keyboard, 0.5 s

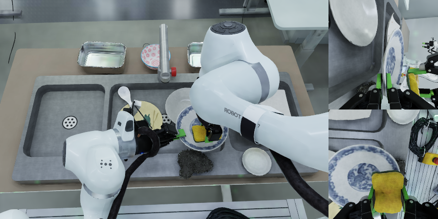R 136 706 307, 3 97 -23, 13 -23 -96, 44. L 62 754 321, 87 38 32, 35 -93 14, 7. Camera 878, 1 88 48, 100 -2 0

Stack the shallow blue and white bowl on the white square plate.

R> a1 f43 s1 l2 x40 L> x6
